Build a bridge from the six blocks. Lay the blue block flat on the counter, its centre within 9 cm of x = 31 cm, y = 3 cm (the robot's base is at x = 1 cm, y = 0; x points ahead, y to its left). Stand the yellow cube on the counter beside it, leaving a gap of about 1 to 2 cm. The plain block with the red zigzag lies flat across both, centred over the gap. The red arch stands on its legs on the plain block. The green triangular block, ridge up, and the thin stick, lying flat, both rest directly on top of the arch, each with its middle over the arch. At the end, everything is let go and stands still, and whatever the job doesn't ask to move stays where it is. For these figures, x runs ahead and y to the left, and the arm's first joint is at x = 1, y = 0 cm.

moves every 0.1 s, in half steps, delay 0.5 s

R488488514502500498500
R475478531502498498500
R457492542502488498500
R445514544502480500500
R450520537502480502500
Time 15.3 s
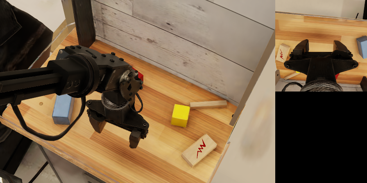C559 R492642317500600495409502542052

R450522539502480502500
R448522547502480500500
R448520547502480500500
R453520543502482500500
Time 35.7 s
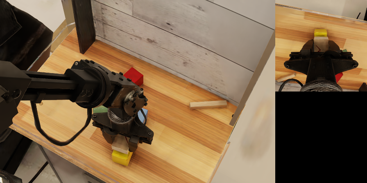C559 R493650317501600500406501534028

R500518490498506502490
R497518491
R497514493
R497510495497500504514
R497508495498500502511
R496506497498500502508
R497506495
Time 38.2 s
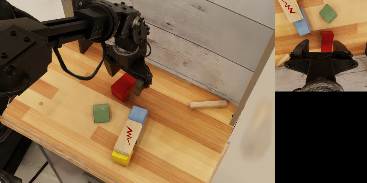C559 R495646347501600502424499565051

R496518512500502500500
R496516512
R497512510
R496508499
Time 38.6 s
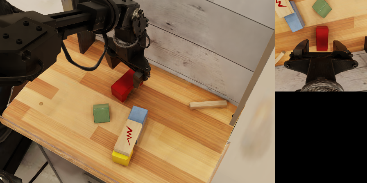C559 R495647350500600501426499568051

R499506494498496502500
R497506493
R498502498
hold
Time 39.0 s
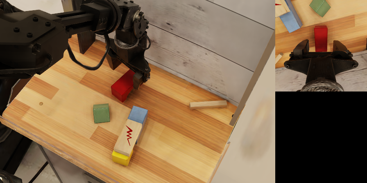C559 R495650351500600501427500569051

hold
R498504498
R498502498
hold
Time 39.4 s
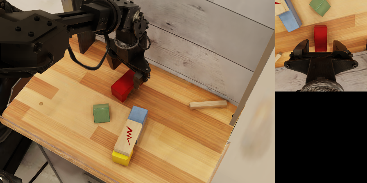C559 R495650351501600502427499568051

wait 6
R495524495496502499500
R490548488494504501500
R493550493496502501500
R495540495
R496520499500498500471
R496508499500498500471
R496504499500500500483
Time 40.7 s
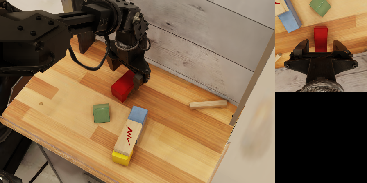C559 R495653351500600501427500569051

R496502499500500500493
R496502499500500500493
R496502499500500500493
R498474498
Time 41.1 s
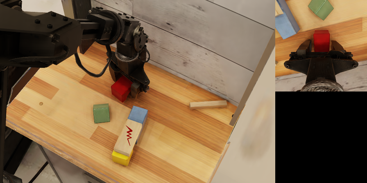C559 R495658350500600499427500569030

R501446494502498498490
R501430468502488500490
R502418446502480500490
R506442430502480498490
R509466429503478496490
R505480438502480498490
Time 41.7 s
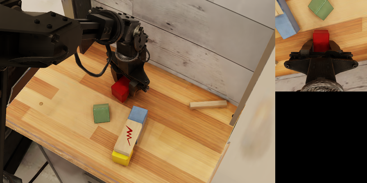C559 R494656349500600499427500568030

R504484446505484497490
R503486450503486496490
R503488454502488498490
R505490464502490498490
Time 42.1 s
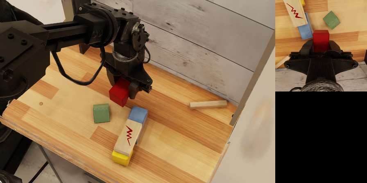C559 R494645337499600498416500554030

R506492475502494498490
R503498480502496498490
R503502482502496498490
R500504484
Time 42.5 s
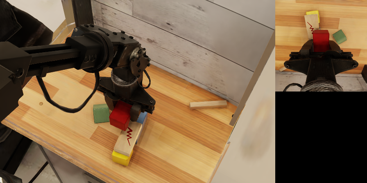C559 R495643327500600499409500542030

R502502486502498498490
R502502486502496498490
R501500490
R500498498
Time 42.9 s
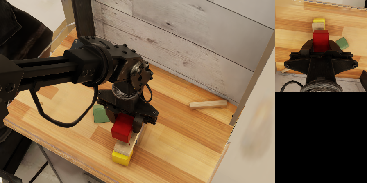C559 R495644322500600499407500538030

R501496506502502498490
R501496504
R501496504
R502496502
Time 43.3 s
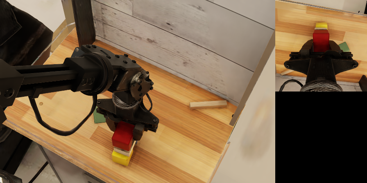C559 R495645320500600499407500536030

R499496504
R502496502
R502496502
R499496504
R502496502
R502496502
R502496502
R499496504
R502496502
R502496502
R499496504
R502496502
R502496502
R502496502
R499496504
R502496502
R502496502
R502496502
R499496504
R499496504
R502496502
R502496502
R505502509502504498490
R508508513503508496490
R505510507502506498490
R498512500500500500490
R498506502500498500514
R500502502500500500511
R500500502500500500508
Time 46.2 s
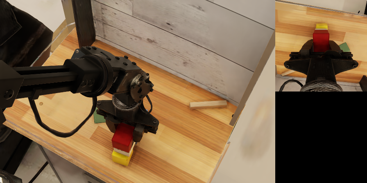C559 R495645320500600499408501539030

hold
hold
hold
R506470503502498498500
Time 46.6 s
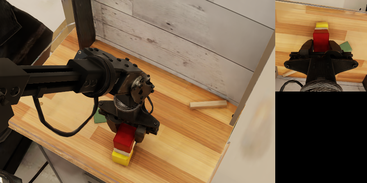C559 R496646320501600500408501539040

R513440506505496497500
R523436511505496495500
R530446517505496495500
R529476510500482500500
R527494508498468500500
R525502506498468500500
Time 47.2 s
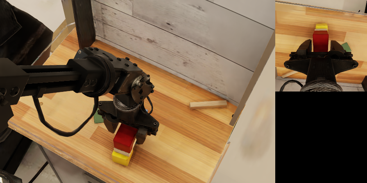C559 R495643320500600499407500537040

R525504506498466502500
R527502508500466500505
R527504508500468500505
R525506508500468500500
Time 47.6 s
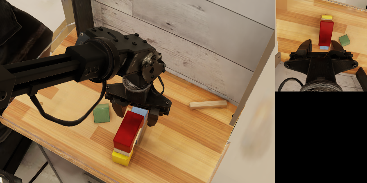C559 R501636323502600501403501524040

R525508508500468500500
R525508508500468500500
R525508508500468500500
R525508508500466500505
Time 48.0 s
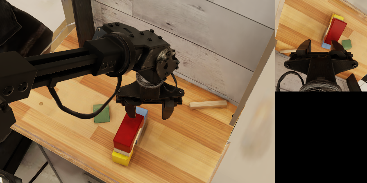C559 R505637325501600501400501496044

R525508510500466500505
R527506510500468500500
R525506508500468500500
R525508506500468500500
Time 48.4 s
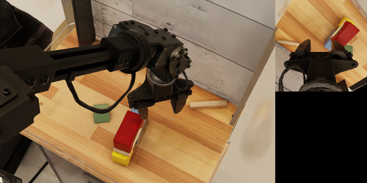C559 R509639327501600501404502470044

R523508508500468500500
R525506508498468500500
R525508508498466500500
R525508508500466500500
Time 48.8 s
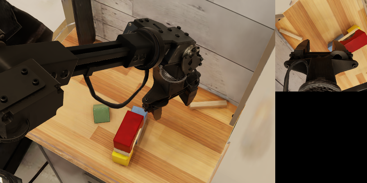C559 R514641330502600502418503443048

R523508506500468502500
R525508506500468502500
R525510508500466500500
R523512508500468500500
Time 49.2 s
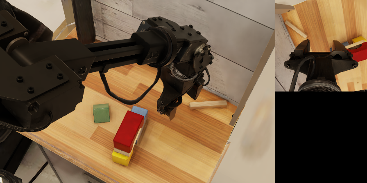C559 R518643332502600502433503426048

R521512507500468500500
R521514505500468500500
R521514505500468500500
R523516508500466498500
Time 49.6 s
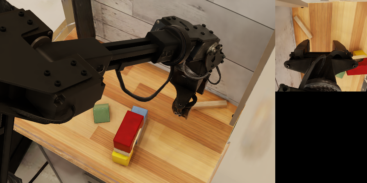C559 R523645333502600502455503410048

R521518507500466498500
R517522507502468498500
R512524504500470500500
R510514501500482500500
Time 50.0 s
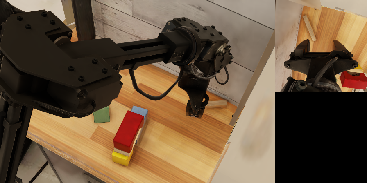C559 R526648335502600502484502401048

R508510501
R508512501
R508514499
R508514501
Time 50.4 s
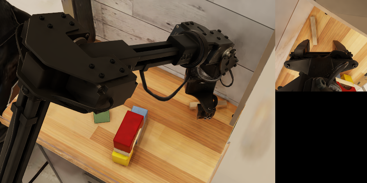C559 R528652336501600501506501400048

R508510501
R501504504
R499496506502504498500
R499496504
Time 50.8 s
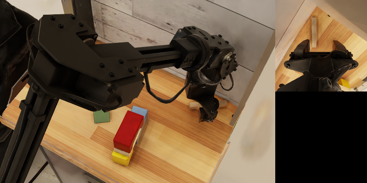C559 R528655336500600501509501400048

R501496504
R502496502
R501496504
R501496504
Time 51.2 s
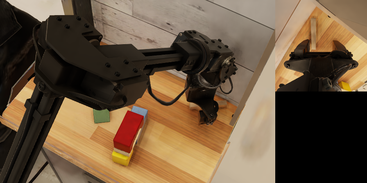C559 R529656336501600501509501400048

R501496504
R502496502
R502496502
hold
R502496502
R502496502
hold
R501510508502502498500
R504520513502504498500
R501522506
R496526499
R498516500498498502460
R498508500498498502460
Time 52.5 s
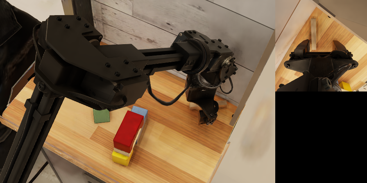C559 R529656337502600502507502400048

R496506499498500502472
R498504500498500502491
hold
hold
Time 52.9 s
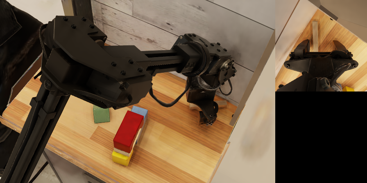C559 R529660337502600503506503400025

hold
R498474502
R500446502500498500500
R488424498500500500500
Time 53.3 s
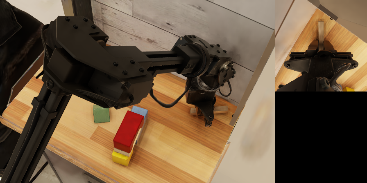C559 R529660337502600503506502400009

R480404497500500500500
R456416483502512498500
R434436470503524496500
R426460465500522498500
R432476469502518498500
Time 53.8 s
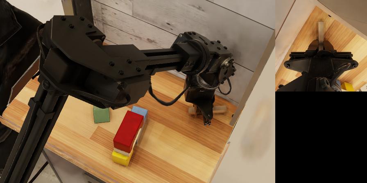C559 R528654337500600501505501400009

R440486471502516498500
R440486469500518498500
R436486468500520498500
R438488470502516498500
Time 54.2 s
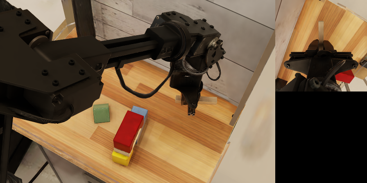C559 R517641332500600502491502400009

R445490474502512498500
R453492477500512498500
R461494480500510498500
R466494483502506498500
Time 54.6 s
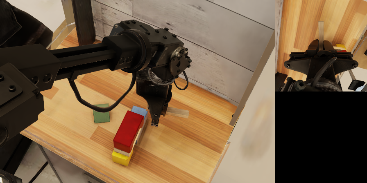C559 R505639326500600502475502403009

R478494487502504498500
R481500489500504498500
R483506489
R485506490500502500500
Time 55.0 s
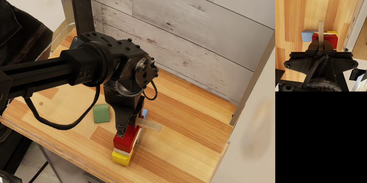C559 R494638321500600502465502406009

R487506492
R487506492500502498500
R491504493
R499498496
